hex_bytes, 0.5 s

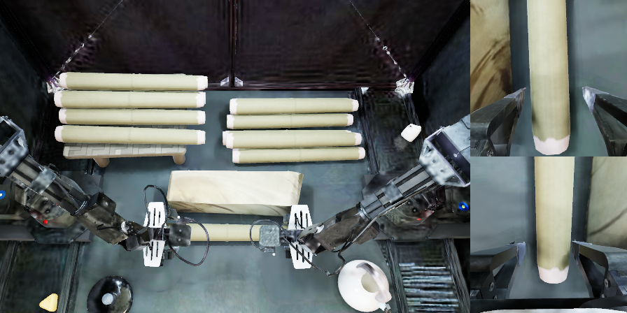R 156 929 222, -24 94 24, 1 -25 97, 55. L -138 920 223, 45 87 19, -1 22 -97, 64. Camera 959, 2 90 44, 100 -2 0

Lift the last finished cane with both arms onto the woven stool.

7F88028068008008002797FC7FB806800800800013
